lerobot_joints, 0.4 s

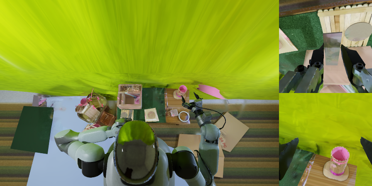R joints -96 62 72 134 39 -35 -24, 420 -341 282, 92 24 -30, 25 -97 0, 89. L joints 34 -42 38 -141 74 -23 87, 284 83 79, 43 -14 -89, 20 98 -5, 25. Camera 47 -11 1243, 37 1 -93, 1 -100 -1
{"right_j1.pos": -96.0, "right_j2.pos": 61.9, "right_j3.pos": 71.6, "right_j4.pos": 133.7, "right_j5.pos": 38.6, "right_j6.pos": -35.0, "right_j7.pos": -24.4, "right_grip.pos": 96, "left_j1.pos": 34.0, "left_j2.pos": -42.3, "left_j3.pos": 37.6, "left_j4.pos": -140.6, "left_j5.pos": 74.3, "left_j6.pos": -22.6, "left_j7.pos": 87.1, "left_grip.pos": 27}

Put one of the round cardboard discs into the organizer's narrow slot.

{"right_j1.pos": -103.0, "right_j2.pos": 52.4, "right_j3.pos": 70.2, "right_j4.pos": 130.7, "right_j5.pos": 38.4, "right_j6.pos": -28.2, "right_j7.pos": -29.4, "right_grip.pos": 78, "left_j1.pos": 19.3, "left_j2.pos": -31.6, "left_j3.pos": 30.6, "left_j4.pos": -142.5, "left_j5.pos": 42.1, "left_j6.pos": -10.6, "left_j7.pos": 81.7, "left_grip.pos": 23}
